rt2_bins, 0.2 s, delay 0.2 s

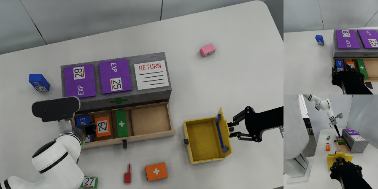R 291 -228 121, 5 82 -57, 100 -7 0, 20. L 397 156 68, 43 -3 -90, -7 -100 0, 46. Camera 164 37 900, 33 -7 -94, -22 -98 0

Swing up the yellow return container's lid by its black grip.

0 128 128 128 115 129 128 175 128 128 128 128 128 128 63
